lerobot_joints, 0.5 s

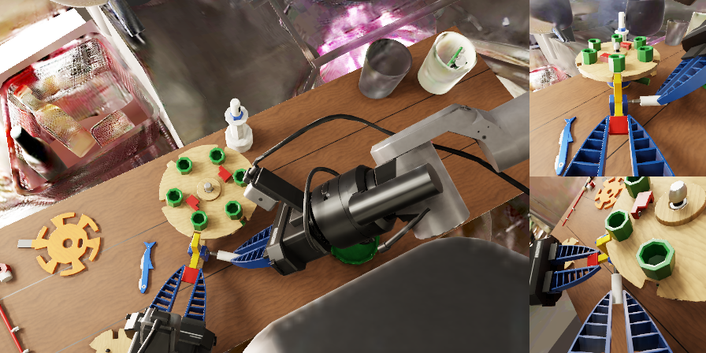R joints -76 -79 95 -138 -47 14 -28, 265 -11 203, 19 75 -63, 64 -58 -50, 12. L joints 28 48 -30 -144 -6 15 69, 274 70 197, 74 -61 -29, -63 -78 0, 22. Camera 131 19 878, 32 -16 -93, -45 -89 0
{"right_j1.pos": -76.0, "right_j2.pos": -79.0, "right_j3.pos": 94.7, "right_j4.pos": -138.1, "right_j5.pos": -47.4, "right_j6.pos": 14.5, "right_j7.pos": -27.7, "right_grip.pos": 12, "left_j1.pos": 28.2, "left_j2.pos": 47.7, "left_j3.pos": -29.8, "left_j4.pos": -143.7, "left_j5.pos": -6.0, "left_j6.pos": 15.1, "left_j7.pos": 69.3, "left_grip.pos": 21}

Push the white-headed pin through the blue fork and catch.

{"right_j1.pos": -76.9, "right_j2.pos": -77.1, "right_j3.pos": 94.3, "right_j4.pos": -136.8, "right_j5.pos": -48.4, "right_j6.pos": 15.2, "right_j7.pos": -27.1, "right_grip.pos": 0, "left_j1.pos": 28.2, "left_j2.pos": 47.8, "left_j3.pos": -29.8, "left_j4.pos": -143.7, "left_j5.pos": -6.0, "left_j6.pos": 15.2, "left_j7.pos": 69.3, "left_grip.pos": 0}
